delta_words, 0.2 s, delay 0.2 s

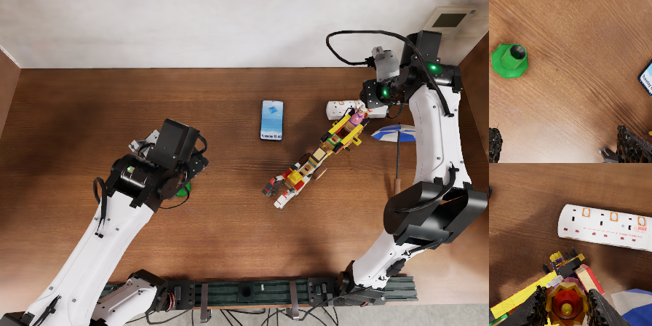R 333 632 465, -8 87 49, 98 -2 19, 23. L -131 636 257, 1 89 45, 72 -32 62, 74. Camera 860, 1 92 39, 100 -1 0

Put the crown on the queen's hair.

R right 4 up 6 near 10 tipaway 2 tipleft 1 close 3 L right 0 close 1
